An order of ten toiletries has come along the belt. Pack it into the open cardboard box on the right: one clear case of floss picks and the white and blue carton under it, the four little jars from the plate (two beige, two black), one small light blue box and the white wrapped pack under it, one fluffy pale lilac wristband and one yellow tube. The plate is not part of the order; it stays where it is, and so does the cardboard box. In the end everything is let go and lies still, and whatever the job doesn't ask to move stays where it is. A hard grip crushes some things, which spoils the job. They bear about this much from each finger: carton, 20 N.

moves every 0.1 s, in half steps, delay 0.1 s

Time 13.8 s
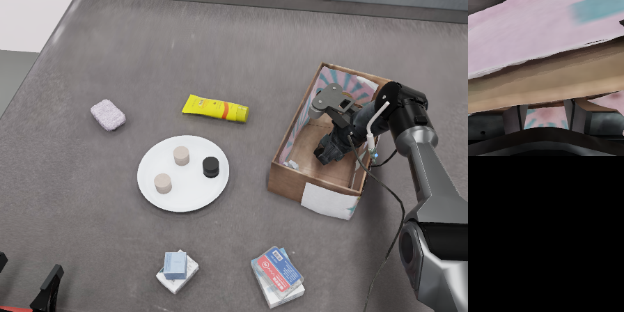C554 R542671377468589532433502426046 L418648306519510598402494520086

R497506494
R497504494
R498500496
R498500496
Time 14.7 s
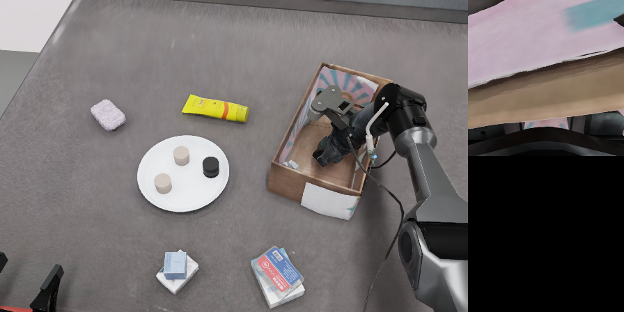C554 R542672376467590530432500426046 L418648306519510598402494520086

R484410498514496503500
R476376499525492505500
R454360499531488509500
R435360497533482511500
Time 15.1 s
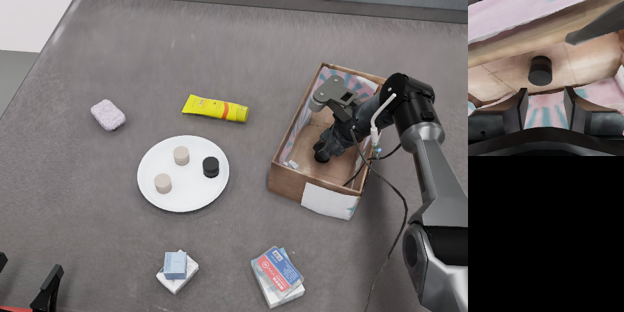C554 R540661375465587533434502425046 L418648306519510598402494520086

R421380496531478511500
R413400493527476511500
R413424495523476512500
R417438495521478512500
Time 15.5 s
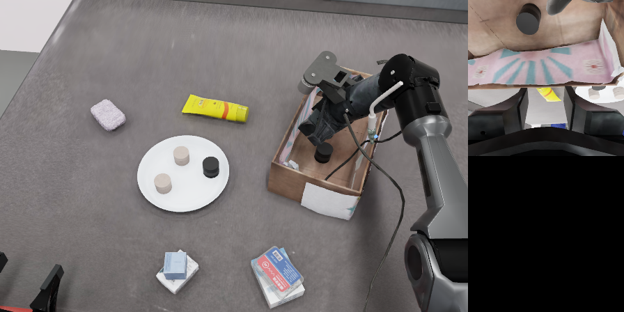C554 R528645374455580540442508419046 L418648306519510598402494520086

R417454495520476514500
R417464495518474514500
R417482497513474513504
R417496497511474513500
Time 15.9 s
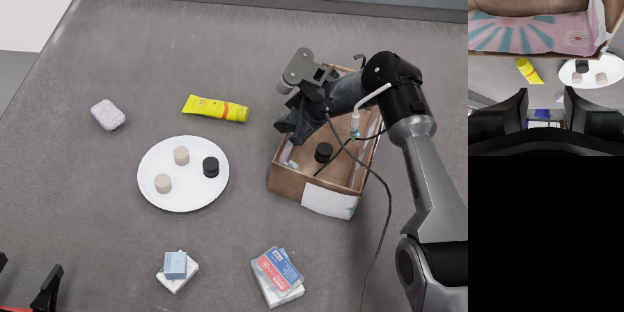C554 R515640372445574537454510412047 L418648306519510598402494520086

R417514497507476511500
R419524495503476510500
R421530494501480510500
R423530494501480510500
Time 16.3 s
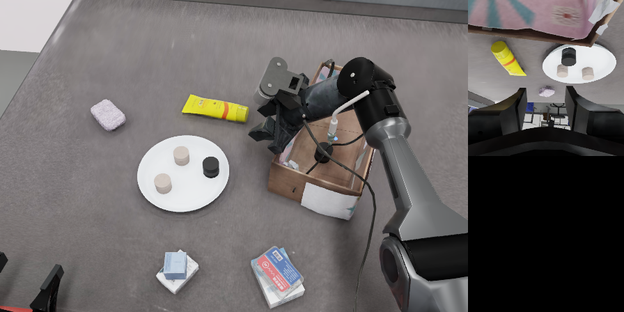C554 R503644369437572529466508406049 L418648306519510598402494520086

R425532494501482508500
R429534495501484508500
R450518499501490506500
R456516501501494506500
